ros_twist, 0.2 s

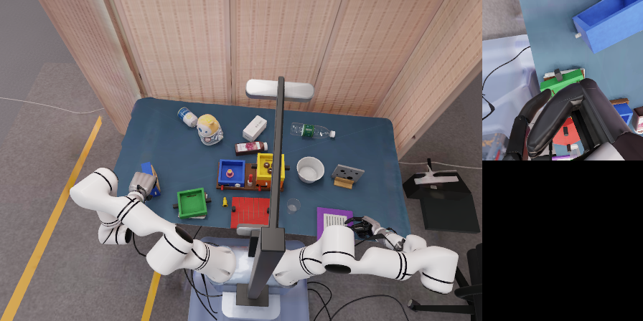R 214 -398 80, 27 93 -24, 68 -36 -64, 29, tips -17 92 122, -33 116 147, -32 73 91, -46 74 76, -62 80 65. L 290 409 185, 7 -27 -96, 99 -12 10, 29, tips 17 90 118, 41 116 147, 35 74 84, 48 75 70, 64 78 60. Camera -183 38 1301, 49 1 -87, 4 -100 1

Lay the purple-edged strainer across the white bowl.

right_twist: {linear: {x: -0.158, y: -0.027, z: -0.003}, angular: {x: 0.76, y: 0.50, z: -0.91}}
right_gripper: {position: 0.027}
right_thumb: {thumb_x: 0.000, thumb_y: 0.000, thumb_z: 0.000}
right_index: {index_x: 0.000, index_y: 0.000, index_z: 0.000}
right_middle: {middle_x: 0.000, middle_y: 0.000, middle_z: 0.000}
right_ring: {ring_x: 0.000, ring_y: 0.000, ring_z: 0.000}
right_little: {little_x: 0.000, little_y: 0.000, little_z: 0.000}
left_twist: {linear: {x: 0.000, y: 0.000, z: 0.000}, angular: {x: 0.00, y: 0.00, z: 0.00}}
left_gripper: {position: 0.036}
left_thumb: {thumb_x: 0.000, thumb_y: 0.000, thumb_z: 0.000}
left_index: {index_x: 0.000, index_y: 0.000, index_z: 0.000}
left_middle: {middle_x: 0.000, middle_y: 0.000, middle_z: 0.000}
left_ring: {ring_x: 0.000, ring_y: 0.000, ring_z: 0.000}
left_little: {little_x: 0.000, little_y: 0.000, little_z: 0.000}
